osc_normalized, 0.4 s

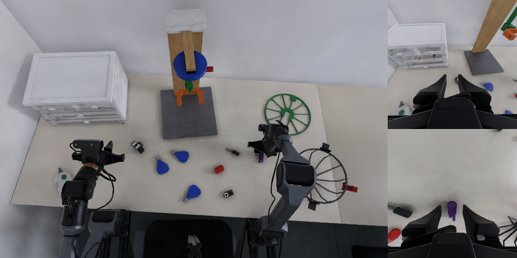R 321 -320 24, -11 0 -99, -12 -99 1, 47. L 240 302 286, 79 2 -61, 2 -100 0, 25. Camera -6 -3 1088, 37 0 -93, 6 -100 2

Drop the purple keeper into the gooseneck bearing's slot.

[-0.007, 0.000, -0.007, 0.001, -0.005, 0.000, 0.04, 0.000, 0.000, 0.000, 0.000, 0.000, 0.000, 0.50]
